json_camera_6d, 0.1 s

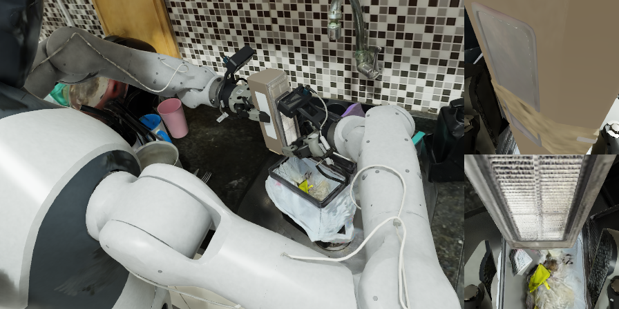R 147 -30 859, -43 0 90, 74 -57 36, 74. L 99 -103 844, 76 30 -57, -61 61 -50, 63. Camera 731, -21 -70 -68
{"right": {"position": [0.147, -0.030, 0.859], "rotation": [-0.512, -0.824, -0.244, 0.741, -0.567, 0.360], "gripper": 0.074}, "left": {"position": [0.099, -0.103, 0.844], "rotation": [-0.201, -0.731, -0.652, -0.612, 0.614, -0.499], "gripper": 0.063}}

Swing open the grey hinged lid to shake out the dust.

{"right": {"position": [0.142, -0.030, 0.865], "rotation": [-0.506, -0.825, -0.252, 0.740, -0.565, 0.365], "gripper": 0.072}, "left": {"position": [0.099, -0.103, 0.844], "rotation": [-0.200, -0.731, -0.653, -0.612, 0.613, -0.499], "gripper": 0.022}}
